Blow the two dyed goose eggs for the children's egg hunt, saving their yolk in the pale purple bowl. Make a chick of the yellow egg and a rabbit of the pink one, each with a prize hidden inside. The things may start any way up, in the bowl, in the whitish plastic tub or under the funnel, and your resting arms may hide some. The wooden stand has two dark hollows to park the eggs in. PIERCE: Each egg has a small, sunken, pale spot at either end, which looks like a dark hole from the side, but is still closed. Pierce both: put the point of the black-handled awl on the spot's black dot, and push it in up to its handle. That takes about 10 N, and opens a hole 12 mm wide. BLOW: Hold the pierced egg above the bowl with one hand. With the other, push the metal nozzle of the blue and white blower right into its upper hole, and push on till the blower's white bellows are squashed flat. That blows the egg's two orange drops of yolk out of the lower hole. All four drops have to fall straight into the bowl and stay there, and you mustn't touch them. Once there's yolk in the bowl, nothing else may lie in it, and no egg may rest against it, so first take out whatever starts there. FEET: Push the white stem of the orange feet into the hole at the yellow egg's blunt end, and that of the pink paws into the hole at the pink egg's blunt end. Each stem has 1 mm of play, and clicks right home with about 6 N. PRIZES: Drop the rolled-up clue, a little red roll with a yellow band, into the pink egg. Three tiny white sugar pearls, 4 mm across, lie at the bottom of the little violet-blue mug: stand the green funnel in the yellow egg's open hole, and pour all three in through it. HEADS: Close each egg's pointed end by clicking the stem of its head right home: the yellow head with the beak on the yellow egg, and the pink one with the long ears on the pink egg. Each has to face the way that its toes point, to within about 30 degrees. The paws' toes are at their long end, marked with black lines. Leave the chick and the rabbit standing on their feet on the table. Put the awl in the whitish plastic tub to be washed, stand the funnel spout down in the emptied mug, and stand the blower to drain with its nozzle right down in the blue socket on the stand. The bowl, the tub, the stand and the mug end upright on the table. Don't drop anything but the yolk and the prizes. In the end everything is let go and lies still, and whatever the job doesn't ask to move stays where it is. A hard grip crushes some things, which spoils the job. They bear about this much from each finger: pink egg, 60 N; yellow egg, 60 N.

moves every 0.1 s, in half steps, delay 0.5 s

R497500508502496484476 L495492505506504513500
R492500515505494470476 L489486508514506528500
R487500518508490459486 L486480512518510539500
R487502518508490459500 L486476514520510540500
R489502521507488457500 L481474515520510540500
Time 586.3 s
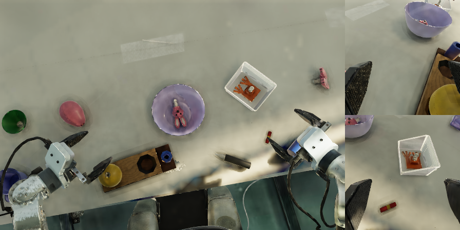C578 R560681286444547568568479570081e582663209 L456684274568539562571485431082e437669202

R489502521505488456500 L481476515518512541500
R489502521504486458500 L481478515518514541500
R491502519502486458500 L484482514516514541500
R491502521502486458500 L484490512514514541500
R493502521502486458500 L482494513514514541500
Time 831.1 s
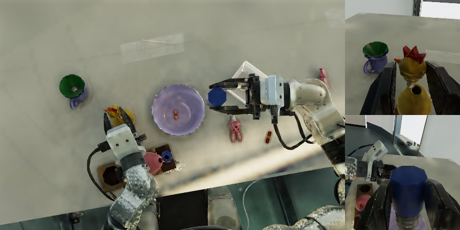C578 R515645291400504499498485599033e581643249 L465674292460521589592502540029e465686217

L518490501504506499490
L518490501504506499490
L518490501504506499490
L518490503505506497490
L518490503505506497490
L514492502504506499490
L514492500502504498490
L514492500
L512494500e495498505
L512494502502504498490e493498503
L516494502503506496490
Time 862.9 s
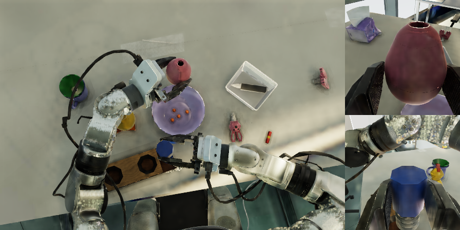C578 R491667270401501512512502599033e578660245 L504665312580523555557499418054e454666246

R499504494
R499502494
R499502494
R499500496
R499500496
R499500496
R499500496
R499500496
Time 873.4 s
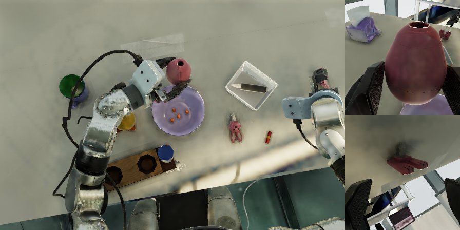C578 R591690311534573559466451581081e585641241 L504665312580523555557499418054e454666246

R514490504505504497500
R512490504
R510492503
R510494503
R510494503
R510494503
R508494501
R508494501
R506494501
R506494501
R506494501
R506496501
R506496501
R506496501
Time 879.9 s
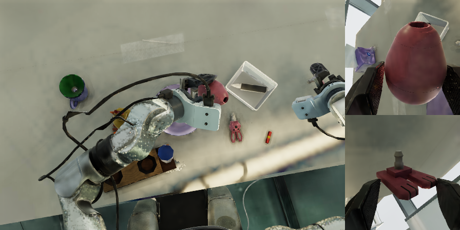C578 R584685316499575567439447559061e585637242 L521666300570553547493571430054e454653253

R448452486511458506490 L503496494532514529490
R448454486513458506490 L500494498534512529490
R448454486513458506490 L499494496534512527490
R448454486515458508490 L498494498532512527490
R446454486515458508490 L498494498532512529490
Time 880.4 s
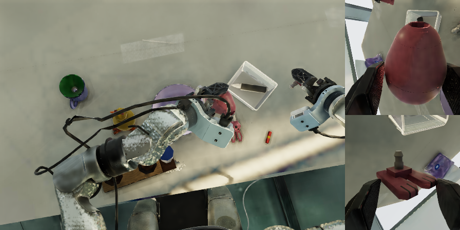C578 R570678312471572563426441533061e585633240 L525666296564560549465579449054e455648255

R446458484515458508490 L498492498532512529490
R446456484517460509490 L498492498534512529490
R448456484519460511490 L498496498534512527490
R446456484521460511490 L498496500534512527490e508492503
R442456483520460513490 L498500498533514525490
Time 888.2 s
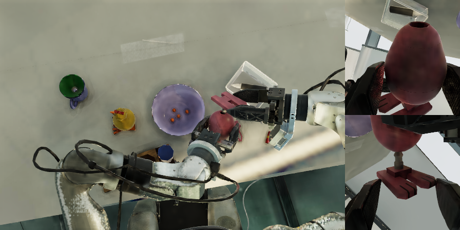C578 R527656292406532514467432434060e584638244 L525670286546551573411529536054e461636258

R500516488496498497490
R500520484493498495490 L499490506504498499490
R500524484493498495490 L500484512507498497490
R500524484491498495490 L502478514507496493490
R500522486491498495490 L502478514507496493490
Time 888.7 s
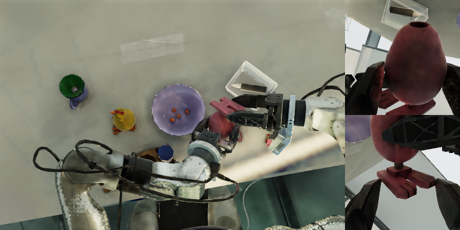C578 R526658290406531514468433434059e585638243 L525671285546551573411529536054e461636258

R500526484489498494490 L501472518509496491490
R501530482487496494490 L501466520512496490490
R501532480485496494490 L503462523512496490490
R503532480487496492490 L503462521512496490490
R503532480487498492490 L503464521512496490490
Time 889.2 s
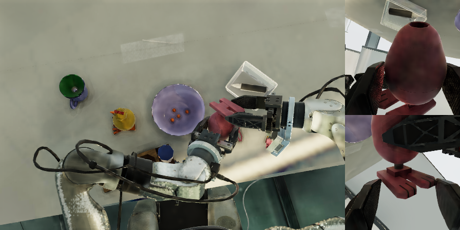C578 R526658289406531515468433433059e585638242 L525671285546552572411528536054e461636258

R503532480485496492490 L503464519512496490490
R503532480485496492490 L503464519512496490490
R503532480485496494490 L503466519512496490490
R503532480485496494490 L503466519512496490490
R503532480485498494490 L503466519510496489490
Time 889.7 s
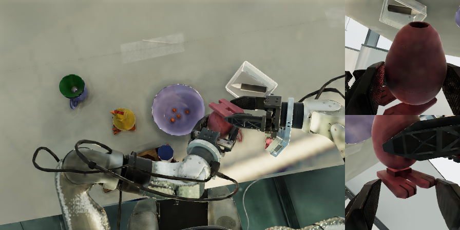C578 R526659289406530514468433433059e585638242 L525670286545550574411528536054e460635258

R503532478485498492490 L504466517510496489490
R503532478485496492490 L504466517510496489490
R501532478483496491490 L504466517510496489490
R503532478483496491490 L504466517510496489490
R503532478483496493490 L504466517509496491490
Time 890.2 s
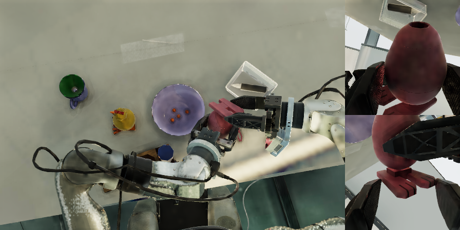C578 R526659289406530514468433432059e585638242 L525670287545550574411528536054e460635258

R503532478485496494490 L504468517509496491490
R502522484488498496490 L502478510507498493490
R502514488492498497490 L503488505503498494490
R501504492496498499490 L502496498498500498490
R501496496498500500490 L503506492496502499490
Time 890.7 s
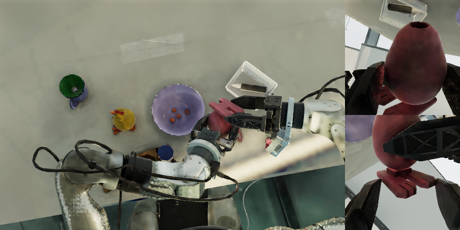C578 R526659289406531515468434432059e585638242 L525670287545550574411528536054e461635258

R501498496498500500520 L501506494
R501498496498500500520 L501504496
R499500496498498500516
L498504498
L498504498
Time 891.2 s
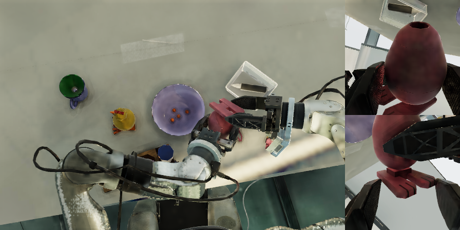C578 R526659289406531515468433433059e585638241 L525670286546550574411528536054e461635258

L498504498
L498504498
L498504498
L498504498
R514490502
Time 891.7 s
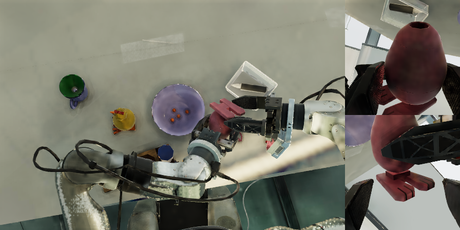C578 R526659288406532513468432434078e585637241 L525670286546550574411529536054e461635258

R530480505
R543474509
R547472509
R547482507495506495500 L502496516495498491490
R548492505491510491500 L505490533489496482490
R542512500484514483467 L503490535484492471490
R537526496479516479467 L504490527481490465490
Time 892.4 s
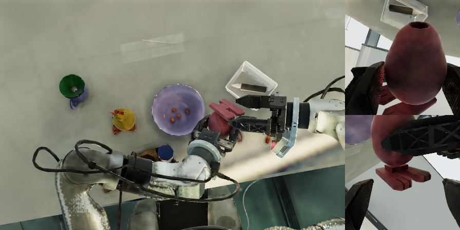C578 R530656288406531513469432433078e585636241 L525670286546550573411529536054e460635258

R533540493476520474480 L504494517477490462490
R530544490472522473500 L506490515478490460490
R528546488472524473500 L504490513478490460490
R526548486470524473500 L504490513476492460490
R526546486471524475500 L504488513476492460490
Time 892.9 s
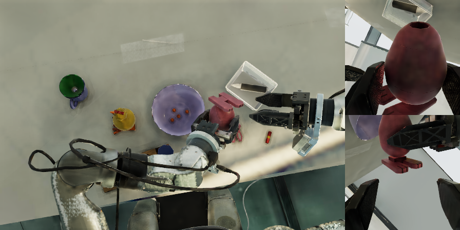C578 R539655289410540516459431440049e585632240 L526670290551551570415544530054e458637257

R527548484469524475500 L506488513476492460490
R528544486472524473500 L507490509473492462490
R530544486472524473500 L504490511473492462490
R528546486471526475500 L504490511471494463490
R527548484471526475500 L505490509471494463490
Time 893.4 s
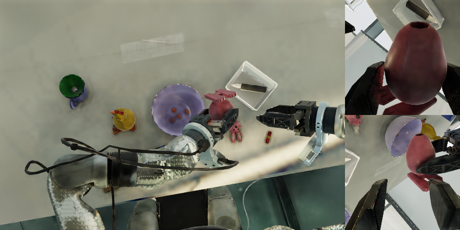C578 R545665287424561520436433463045e585629238 L526670293559548565430570513054e454643255

R527546484471526475500 L507488509471494463490
R527546484473526476500 L507488507471496463490
R527546484473528476500 L507488507469496463490
R526546486473528476500 L508488503467498465490
R524544486473528476500 L508488503467498465490
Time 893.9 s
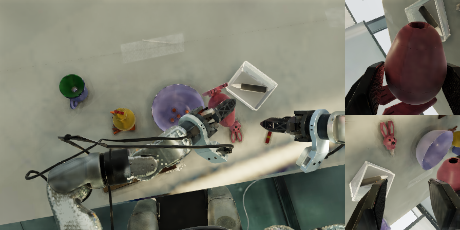C578 R551675284443580519418444488045e585629238 L526670295568544559451587491054e452649253

R524544486475526476500 L510486502469498467490e505526493
R518530489482520483500 L508488499480500475490
R514526490486516486500 L508486499483500479490
R514522490486514488500 L506488499484500483490
R512522490488514488500 L506490499482500483490
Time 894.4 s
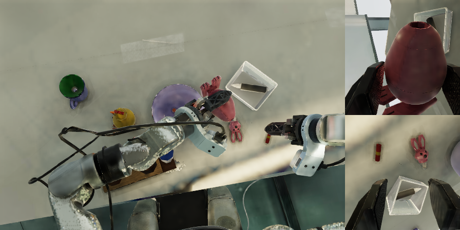C578 R557685282463592512408462513045e585630239 L526670297575540553475591467054e451654251

R511520492489512490500 L507492497484502483490
R509516493491510493500 L509492497490502486490
R507510493493506495500 L509490497481502481490
R503504494 L509488497472502473490
L508490499464502470490
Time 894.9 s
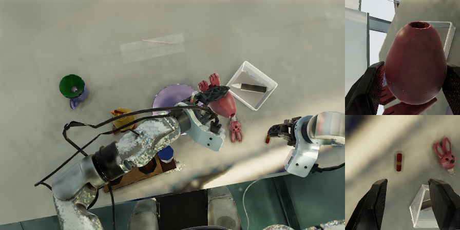C578 R561690280476597505407476528045e585632241 L526670298579537550489588453054e452657250

L508488499464502468490
L508488499462502470490
L509488497462502470490
L510486498462502470490
L509486497460504470490
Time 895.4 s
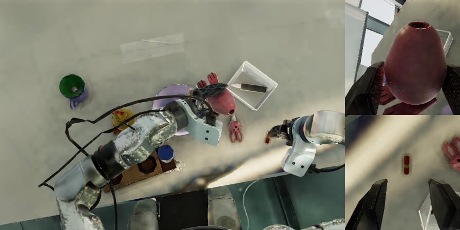C578 R562692280481598503407481532045e585633241 L526670299583534545500579439054e453659250

L508486499460504470490
L508486499460504472490
L509486497475504480490
L507488495488504488490
L507488493497504493490
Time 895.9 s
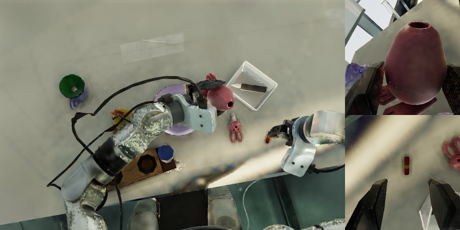C578 R562692280480598503408481533045e585633241 L527670300588530537515556419054e455662249

L509488491501504494490
L509490491501504494490
L509488491501504494490
L509486491501504494490
L509486491501504496490
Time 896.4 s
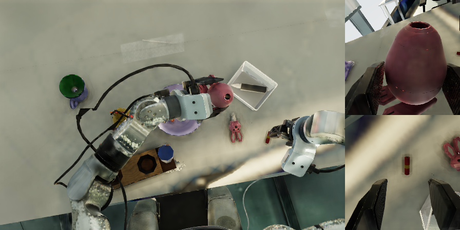C578 R562692279480598503408481533045e585632241 L527670301591526532521539410054e457663249

L509486491501504496490
L509488491503504496490
L509486491503506494490
L509486491503506494490
L509486491503504494490
L509488491503504496490
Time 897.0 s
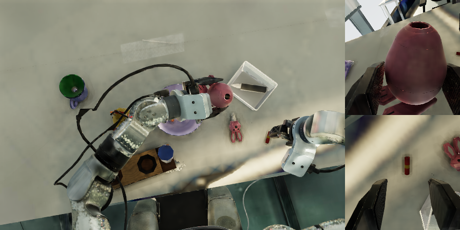C578 R562692279480598503408481533045e585632241 L527670300591526532521538410054e457663249

L511486492503504496490
L509488491501504496490
L509488491501504496490
L509486491503506496490
L509486491503506494490
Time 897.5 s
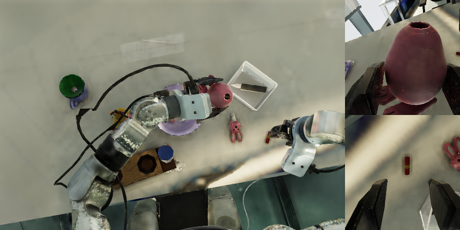C578 R562692279481598503408481533045e585632241 L527670300591526532521539410054e457663249

L509486491503506494490
L509486491503504494490
L509488491501504496490
L509488491
L509488491501504496490
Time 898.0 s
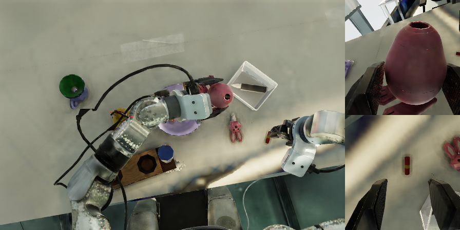C578 R562692279481598503408481533045e585632241 L526670300591526532521538410054e457663249

L511486492503504494490
L511486492503504494490
R494522501497500504477 L511486492503506496490
R490540502495498505477 L511486492503506496490
R493538503495498503488 L509486491503506496490
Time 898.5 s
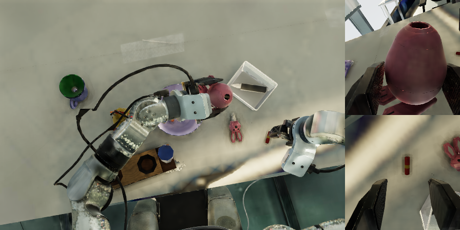C578 R562692279481598503408481533045e585633241 L526670300591526532521538410054e457663249

R500532502 L509486491503504494490
R498530502 L512486490503506494490
R496530501 L511486492503504494490
R498522502 L511486492503504496490
R500518502 L509486491503504496490
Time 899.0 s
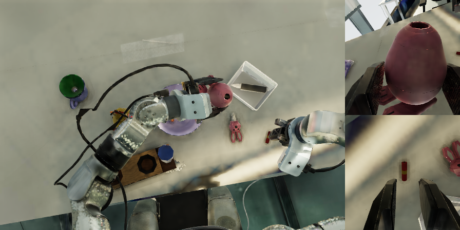C578 R560697280477597500408478533023e584635243 L526670301591526532521538410054e457663249

R498518502 L510486489503506496490
R496518501 L509486491503506496490
R498520500 L509486491503506496490
R498520500 L509486491503504496490
R498516500 L509486491503504494490
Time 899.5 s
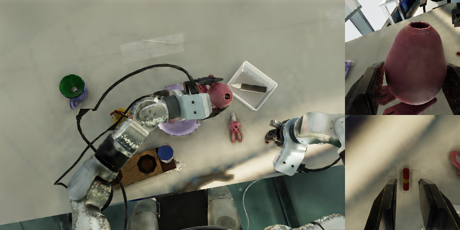C578 R559702280478597500408479533023e584639244 L527670301591526533521539410054e457663249

R498508502 L509486491503504494490
R500504500 L509486493503504496490
R500504500500498500477 L509486493503504496490
R500504500500498500477 L509486491503504496490
R500502500500498500491 L509486491503504496490
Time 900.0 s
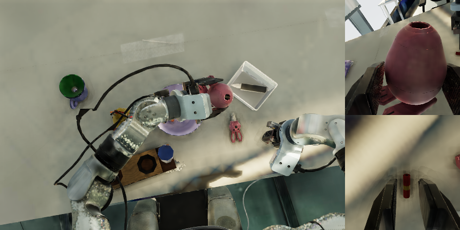C578 R558705280477597500408479533023e584640245 L527670300591526532521539410054e457663249

R500502500500498500494 L509486491503506496490
R500502500500498500494 L509488493503504496490
R500502500500498498494 L509488493503504496490
L509486493503504494490
L509486491503506494490
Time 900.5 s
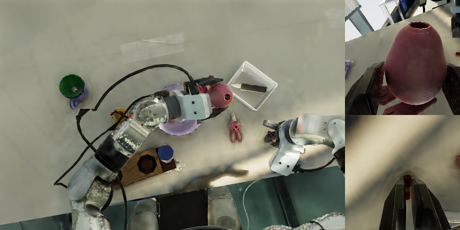C578 R558705280477597500408478533007e584641245 L527670300591526532521539410054e457663249

L509486491503506496490
L509488491503504496490
L511486492503504496490
L511486492503504496490
L509488493501504496490
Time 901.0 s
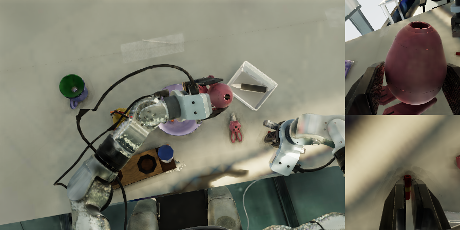C578 R558705280477597500408478533007e583641245 L526670300591526532521539410054e457663249

L509486491503504496490
L511486492503506496490
L511486492503506496490
L509486491503504494490
L511486492503504494490
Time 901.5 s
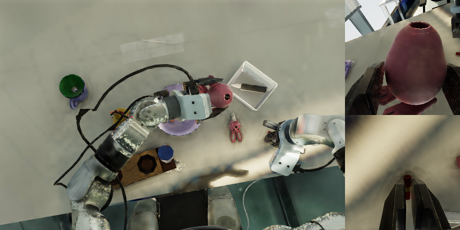C578 R558705280478597500408479532007e583641245 L526670300591526532521539410054e457663249

L511486492503506494490
L509486491503506496490
L509486491503506496490
L509486491503504496490
L509486491503504496490
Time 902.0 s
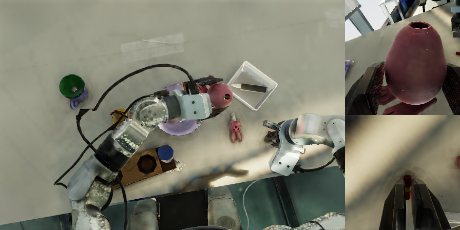C578 R558705280478597500408479532007e583641245 L526670300591526533521538410054e457663249

L511484492503504496490
L509486493503504496490
L509486493503504496490
L509484491503506494490
L509484491503506494490
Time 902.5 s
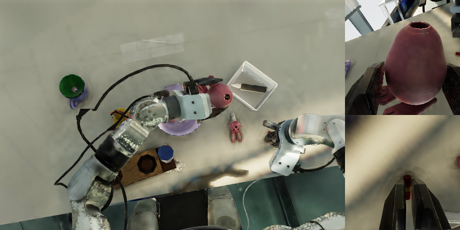C578 R558705280478597500408479532007e583641245 L527670300591526532521538410054e457663249

L509484493503504496490
L509486493503504496490
L509486493503504496490
L509484491503504494490
L509484491503504494490
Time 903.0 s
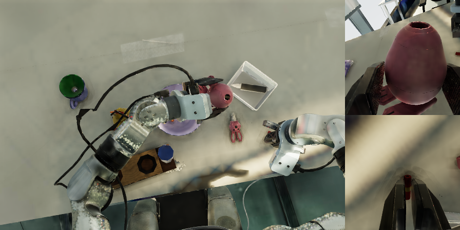C578 R558705280478597500408479532007e583641245 L527670300591526532521538410054e457663249

R498480500500502502494 L511484492503504494490
R496456499501504504494 L509486491503504496490
R488442502504512513494 L509486491503506496490
R483442505509516518494 L509486491503506496490
R476448509512524524494 L509488491503506496490
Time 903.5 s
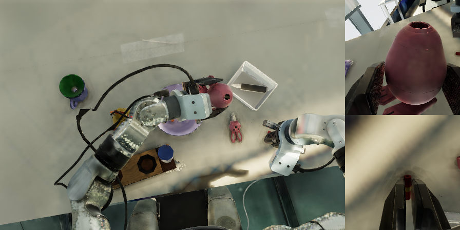C578 R558705280478597500408479532007e584640244 L527670300591526532521538410054e457663249

R472454508514528528494 L509486493503504494490
R470456512513532532494 L509486493503504494490
R470454514513532534494 L509486493503504496490
R470454514511530536494 L509486491503504496490
R470454512510530538494 L509486491503504496490
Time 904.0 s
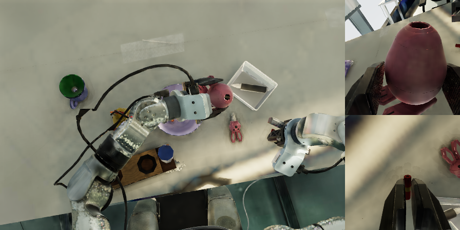C578 R558696280472596506412472539007e585634241 L526670300591526532521538410054e457663249

R472458510506530539494 L511486492503504496490
R474458508504528539494 L509488493503504496490
R476458511504526541494 L509488493503504496490
R478456509502526543494 L509486491503506496490
R479458507499524544494 L509486491503506496490
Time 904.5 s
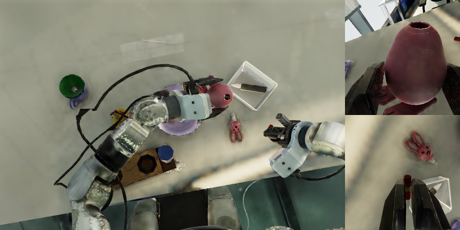C578 R552687282454586522432449553007e585626235 L527670300591526532521539410054e457663249

R479456507497522544494 L509486491503504496490
R480456509495520544494 L511486494503504494490
R482454511495518544494 L511486494503504494490
R482454511495516546494 L509486493503504496490
R482456509493514545494 L509486491503504496490
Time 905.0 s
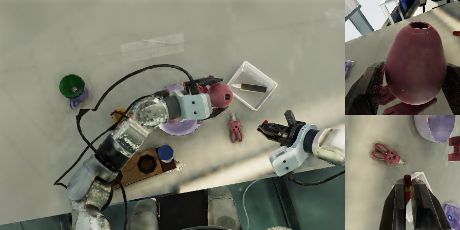C578 R547679283436569534461432562007e584622233 L526670300591526532521538410054e457663249

R484456510491512545494 L509486491503504496490
R484454512491510545494 L509486491503506496490
R484454512489508547494 L509488493503506496490
R484454510489506547494 L509488493503504496490
R486454510487504545494 L509486493503504494490
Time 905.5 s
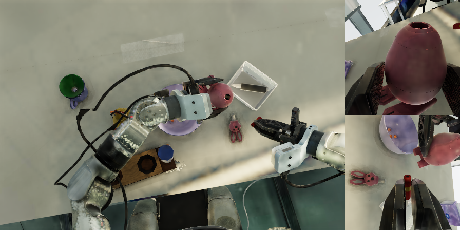C578 R541670285421547539491428568007e585623233 L527670300591526532521538410054e457663249

R486454510487502545494 L511484492503504494490
R486454512487498545494 L512484490503506496490
R486454512487496545494 L512486490503506496490
R488452512487494543494 L512486490503506496490
R488452510486492540494 L511486492503506494490
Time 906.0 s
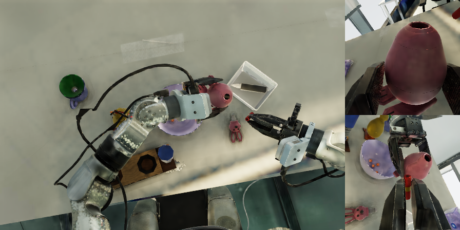C578 R536662286411522539517436575007e586628235 L526670301591526532521538410054e457663249

R488452510486490540494 L511486492503506496490
R486454510486488540494 L509486491503504496490
R486464512486486536494 L509486491503504496490
R488470514489486533494 L509486491503504496490
R494484515493492521494 L509486491503504496490
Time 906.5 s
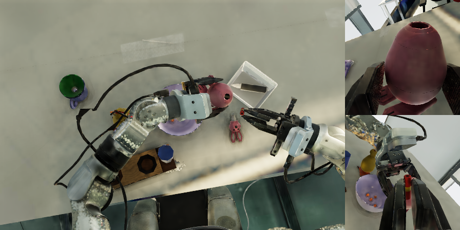C578 R532653287405497532530452583007e586635238 L526670300591526532521538410054e457663249

R500496516496498512494e497528504 L509486491503504496490
R500504514e498524502 L509486491503504494490
R500504512501500504494 L509488491503504496490
R497502508 L509488491503504496490
R499498506 L509488491503506496490
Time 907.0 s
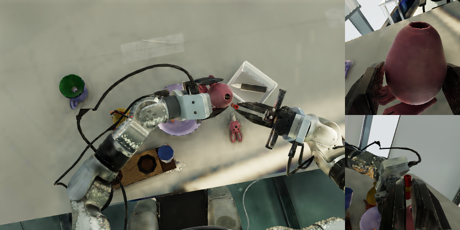C578 R528648288406475523530470591007e585642241 L527670300591526532521538410054e457663249

R501494504 L509488493503504496490
R502494502 L509488493503504496490
R502492502 L509486491503504496490
R502492502 L509486491503506496490
R502492502 L509486491503506496490
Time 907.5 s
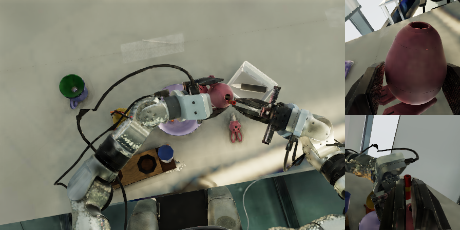C578 R527650290407472523531473591007e584646242 L527670300591526532521539410054e457663249

R502492502 L509488491503506496490
R502492502 L509486491503504494490
R502492502 L509486493503504494490
R502494502 L511486492503504494490
R502494502 L511486492503504496490
R502494500 L509486493503504496490
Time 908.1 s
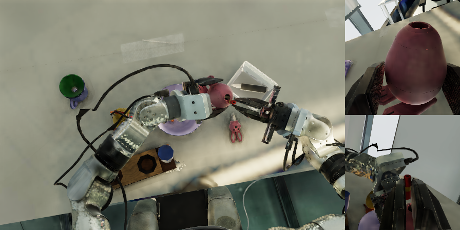C578 R527650290407473523530473591007e584647243 L526670300591526532521538410054e457663249

R500494500 L509488491503506496490
R500496500 L509486491503506496490
R502494500 L509486491503504496490
R502494500 L511486492503504496490
R502494500 L511486492503504494490
